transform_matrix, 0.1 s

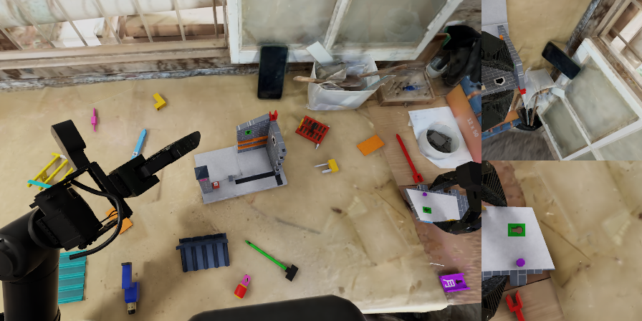R 300 -487 26, 6 26 -96, 97 -24 -1, 84. L 429 92 240, 66 -68 -31, -23 -58 79, 26. Camera 164 16 718, 40 -3 -91, -7 -100 0
right matrix: 0.231 0.971 0.059 0.300 0.935 -0.238 0.262 -0.487 0.268 -0.005 -0.963 0.026; gripper: 0.084
left matrix: 0.716 -0.225 0.660 0.429 0.449 -0.576 -0.683 0.092 0.534 0.786 -0.311 0.240; gripper: 0.026

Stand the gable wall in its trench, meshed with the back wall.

right matrix: 0.248 0.965 0.086 0.307 0.917 -0.262 0.302 -0.455 0.314 0.004 -0.949 0.048; gripper: 0.069
left matrix: 0.776 -0.323 0.542 0.406 0.345 -0.503 -0.793 0.093 0.529 0.802 -0.279 0.263; gripper: 0.025
